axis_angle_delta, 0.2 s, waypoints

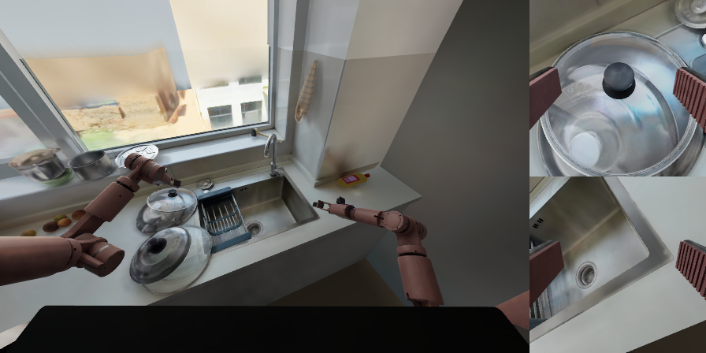R 572 -248 118, 68 32 -66, -4 -88 -47, 81. L 693 479 141, 53 17 -83, 0 -98 -19, 81. Base. Camera 55 2 756, 75 1 -66, 0 -100 0

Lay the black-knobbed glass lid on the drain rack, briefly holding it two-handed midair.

right position: -0.1 0.1 -0.4; rotation: -0.87 0.48 -0.10 0.9
left position: 0.0 0.0 -0.3; rotation: -0.03 -0.91 0.42 0.4
base: -0.1 0.0 0.1
